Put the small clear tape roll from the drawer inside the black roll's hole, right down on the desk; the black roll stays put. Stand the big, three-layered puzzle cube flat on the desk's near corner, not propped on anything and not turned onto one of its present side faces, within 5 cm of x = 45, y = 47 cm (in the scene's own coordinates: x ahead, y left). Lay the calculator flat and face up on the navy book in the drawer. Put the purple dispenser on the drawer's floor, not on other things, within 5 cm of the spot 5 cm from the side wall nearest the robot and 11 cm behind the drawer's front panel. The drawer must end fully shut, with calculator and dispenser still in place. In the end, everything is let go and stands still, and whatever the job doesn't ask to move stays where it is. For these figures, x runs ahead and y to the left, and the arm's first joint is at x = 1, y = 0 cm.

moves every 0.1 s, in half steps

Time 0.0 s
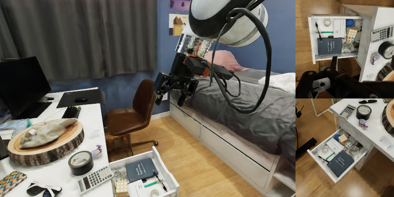C522 R513553358469595505413474458088e613460272

R498508502500498500460
R499518504500498498460
R497544513501494496460
R494566520501490494460
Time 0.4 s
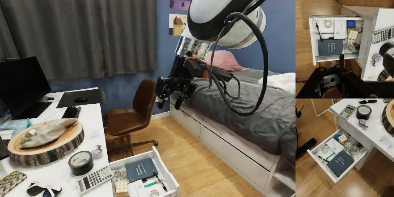C522 R514556359470595504413475458062e612459274

R490600531502484491460
R488626539501480487467
R483656546503476485476
R479678554503474483485
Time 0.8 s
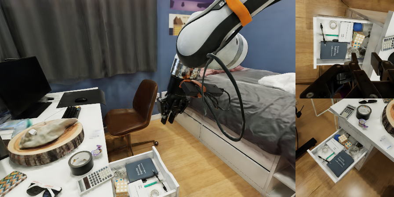C522 R514573363475597503415480450027e601455287

R477692556502472481494
R474696559500470480500
R468696562500470480500
R463696569500470482500
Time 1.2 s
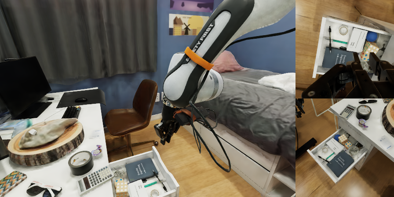C522 R513601369486599501422490439024e582457311

R464698571499472484500
R468700572499474484500
R470704570501476484500
R468704564503476483500
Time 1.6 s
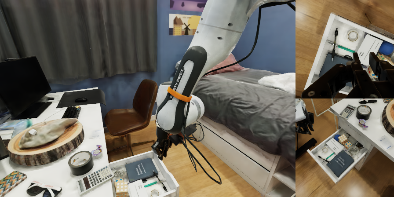C522 R511629377495600499430496428024e564471335

R468706554503480487500
R469704547504484491500
R474690540503490495500
R479676537504494497500
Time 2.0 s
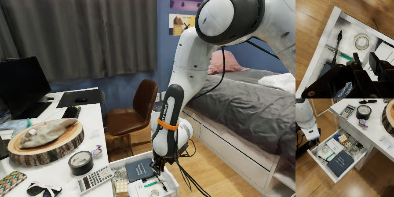C522 R510657380501600498435499424024e548492348

R482646532504496499500
R483620528506496501500
R483576526506496501500
R484540522506496501500
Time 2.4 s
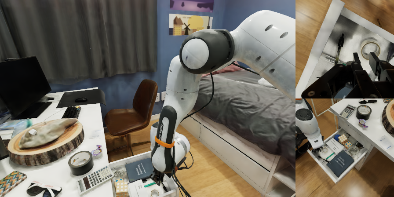C522 R509675382501600498435499424024e543508353

R484512522504496501500
R488498519504496501500
R491496516504496501500
R495496513
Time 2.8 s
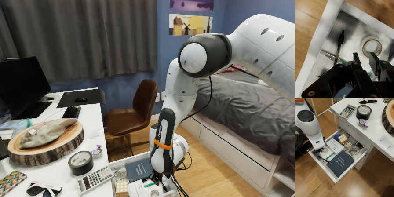C522 R508676383501600499435500424024e542510353

R496498511
R497498507
hold
hold
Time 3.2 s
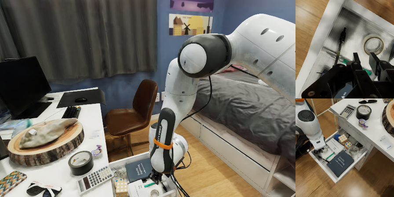C522 R507675384501600500436500423024e542510353

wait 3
R498502492
R497504484
R494514481
R495524477
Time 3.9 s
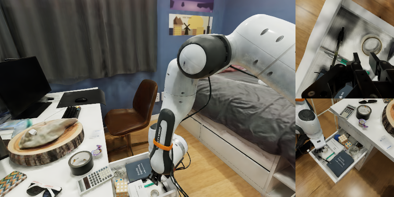C522 R506676383501600500437500422024e541510352

R498534482
R500542490
R500546498
R496548503
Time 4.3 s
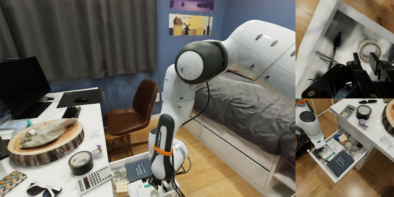C522 R507681381501600500438500421024e539514352

R495548503
R495548503
R495544503
R495542503
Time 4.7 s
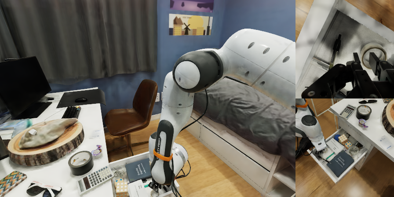C522 R507687381501600500438500421024e538520353

R495532503
R495520503
R494512501
R494506501
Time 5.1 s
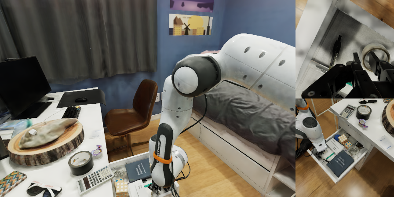C522 R507689381501600500438501421024e538523354

R494504501
R496504501
R498504498
R498504498
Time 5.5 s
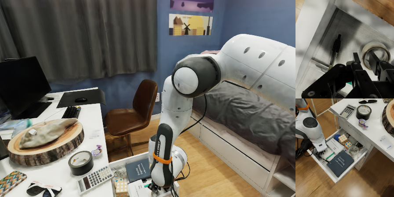C522 R506690381501600500437501422024e538523354

hold
hold
hold
hold
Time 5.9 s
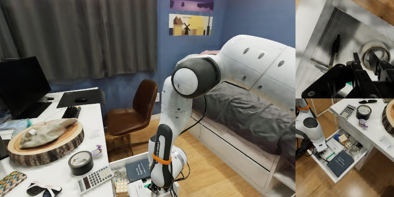C522 R506690381501600500436501423024e538523353

hold
hold
R502498500500500500476
R502498500500500500476
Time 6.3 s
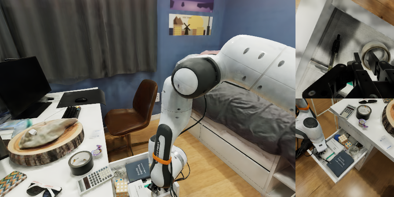C522 R506690381500600500436501423017e538523353

R502498500500500500478
R502498498500500500488
R502490498500498500492
R502480498500498500492
R502452500500498500492
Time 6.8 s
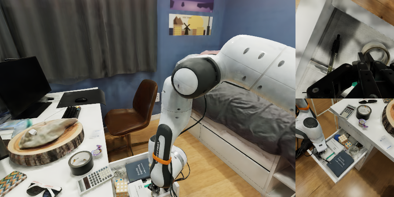C522 R506690381500600500436501423008e538522353

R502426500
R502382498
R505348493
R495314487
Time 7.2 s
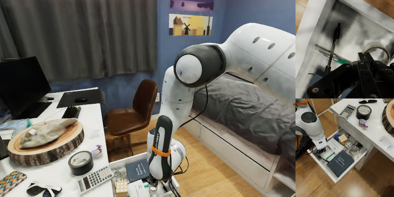C522 R503678384498600502436501423006e539513351

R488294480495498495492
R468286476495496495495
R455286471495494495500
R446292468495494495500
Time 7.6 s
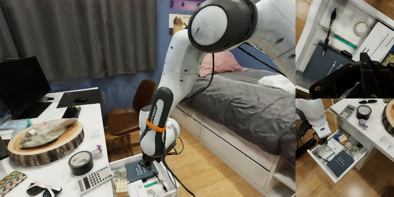C522 R494650385498600502438501421000e544493344

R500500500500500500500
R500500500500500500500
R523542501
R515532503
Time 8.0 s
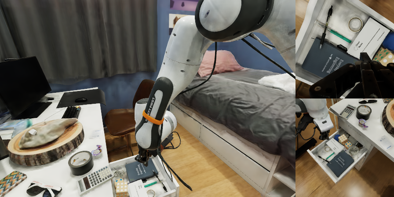C522 R492646383499600502439501421000e545488341

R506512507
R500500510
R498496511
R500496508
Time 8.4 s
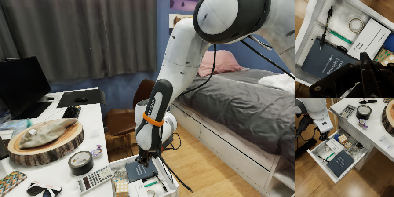C522 R492646384499600502438501421000e545489341

R502498508
R503500504
hold
hold
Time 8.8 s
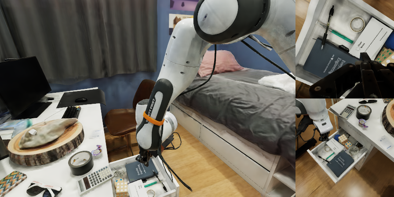C522 R493646385499600502438501422000e545489342

hold
hold
hold
hold
hold
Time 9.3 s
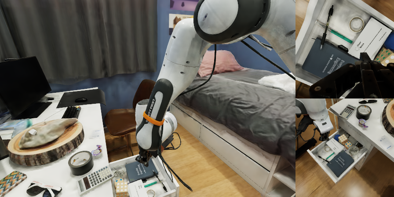C522 R492646384499600502439501421000e545489342

hold
hold
hold
hold
R504508497500500500524
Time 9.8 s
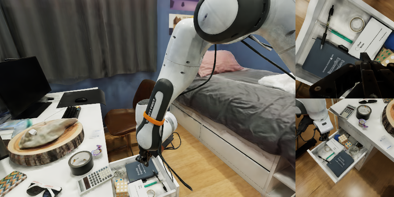C522 R492646384498600502439501421001e545489342

R505514497500500500524
R515536495500502498522
R523554491498502498513
R532584489498504498500
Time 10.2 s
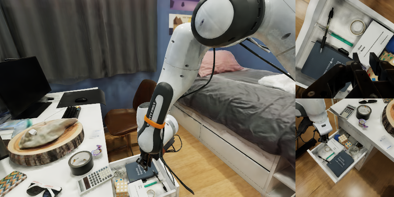C522 R494651383499600502438501421024e544492343

R540604487
R536612488498504498500
R529612492498504498500
R512600499
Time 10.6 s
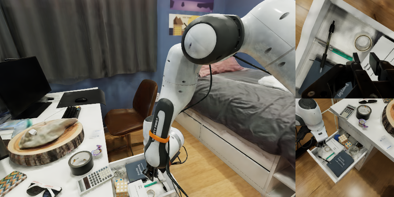C522 R501666380500600500437500422024e541502348

R499590506
R491560508
R490536510
R490516510
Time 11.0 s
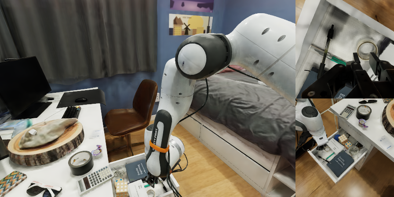C522 R502675380500600500437500422024e539510350

R492504510
R493500508
R495500507
R497502505
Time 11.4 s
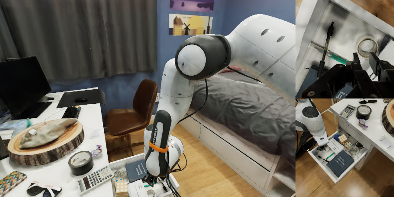C522 R501675381500600500437500422024e539510350

hold
hold
hold
hold
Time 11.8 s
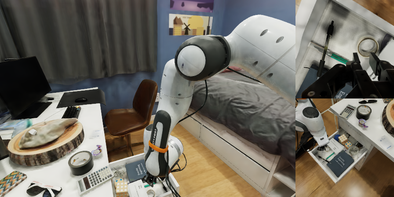C522 R500676381499600500437500423024e539511350

hold
hold
hold
R502506498
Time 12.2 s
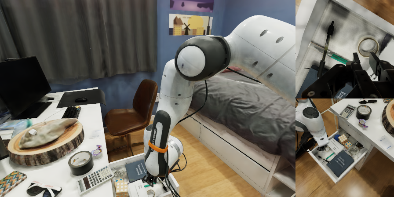C522 R501676381500600500436500423024e539511350

R504512497
R504532497
R502552498500500498500
R500562500
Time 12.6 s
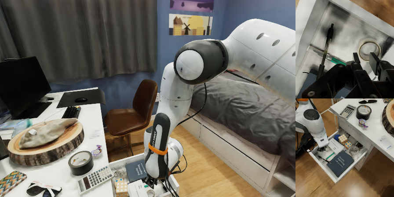C522 R501679381500600499436500423024e538514351

R498568502
R496562503
R495554505
R493534506
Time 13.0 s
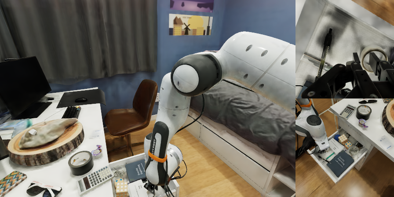C522 R502688380502600498436500423024e537522352

R491518508
R491506508
R493502506
R495500505
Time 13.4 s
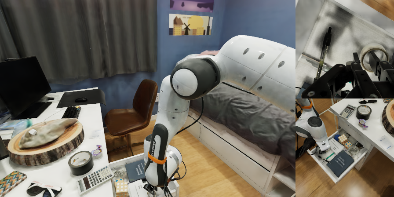C522 R502690381501600499436500423024e536524352

R496500503
R496500503
hold
hold
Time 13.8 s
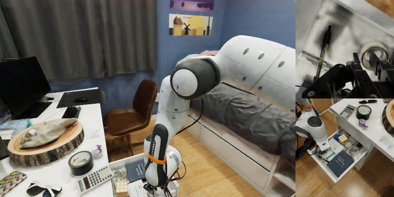C522 R501690381501600499436500423024e536524352

hold
hold
hold
hold
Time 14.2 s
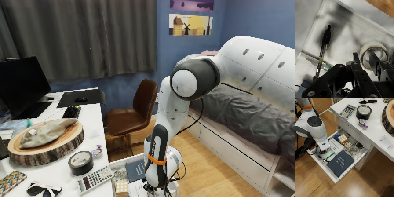C522 R501690381500600500436500423024e536524352

hold
hold
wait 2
R502498498500500500476
R502498498500500500476
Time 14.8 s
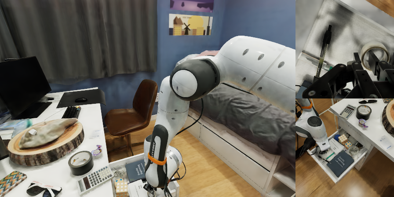C522 R501690381501600500437500423017e536524352

R502498498500500500478
R502498498500500500488
R509494502500500500492
R515490505500500500492
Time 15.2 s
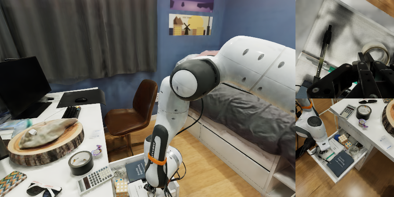C522 R501690381500600500437500423008e536524352

R522476508500500500492
R527462511
R522428508
R515398503
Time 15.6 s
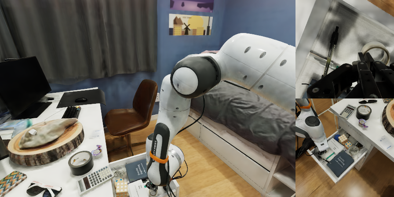C522 R503687383500600502436501423008e537520352

R504360497
R498332492
R485310487493498497492
R475298481493496495492
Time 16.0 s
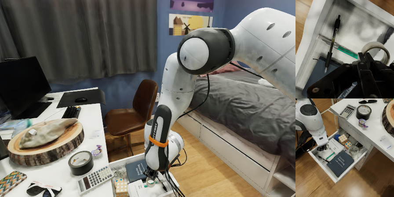C522 R500667386499600503436501423008e541504348

R458296476493494495492
R447300472495494495492
R441306472495494495492
R439312472495496495492
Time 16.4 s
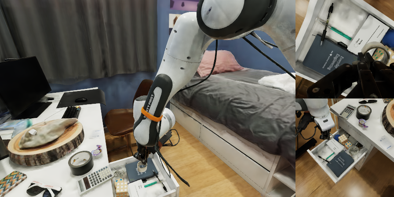C522 R489639384499600502439501421008e547485339

R433320475495496495492
R426326481495496495492
R407342485497496496492
R388356485
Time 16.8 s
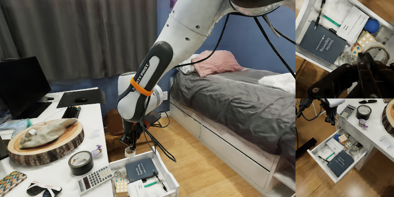C522 R476614381499600501442500418008e552475330

R367384481497498496492
R351408480497496495492
R337442481497496495492
R325470484499498494492
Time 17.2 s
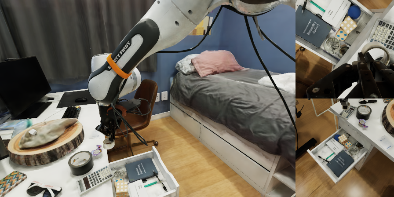C522 R454598375498600500445499416008e548476327

R326500490499498494492
R332520497501498494492
R360548507501500494492
R389566515503500493492
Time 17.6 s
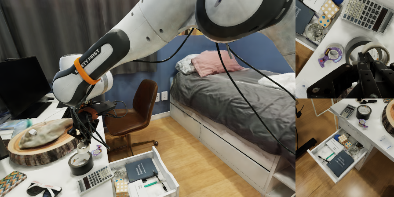C522 R431600369498600499448498415008e536490328

R430580525503502493492
R458582531503504493492
R480556533503504493492
R490526531503504495492
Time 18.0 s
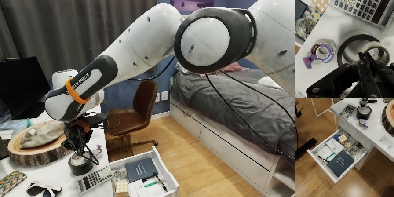C522 R424612369499600498448498415008e529502329

R496502529505504495492
R499488527505504495492
R503488526505504495492
R505490523503504495492
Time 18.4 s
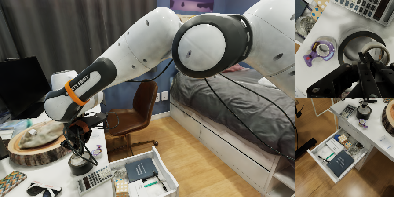C522 R423611371499600499447499415008e528504330

R506496519
R505500513
R502504508
hold
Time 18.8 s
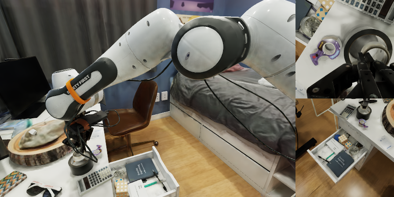C522 R424611373501600500446500416008e528505330

R497502496
R499500494
R499498496
hold
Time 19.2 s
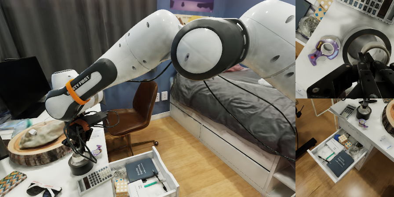C522 R423612373500600500446500416008e528505331

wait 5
R500504500
R496510501
R492526502
R486542503
R486556503
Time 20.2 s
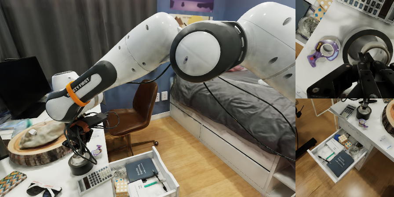C522 R423614373501600499446500416008e528507331

R486564503
R486564503
R484562503
R482552504
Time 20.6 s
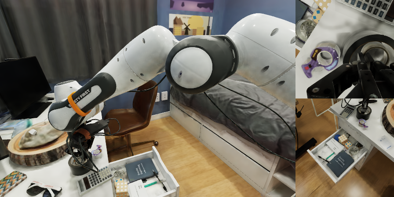C522 R424623372503600498446500416008e526512332

R482544504
R482530504503500505492
R482516504503500505492
R482508504505498505492
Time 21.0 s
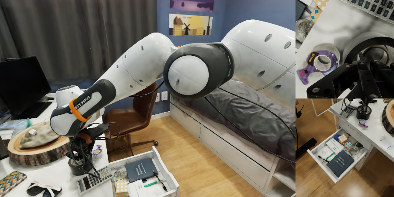C522 R424627373503600498446500416008e525515332

R482504504
R484506503
R486506503
R488508502
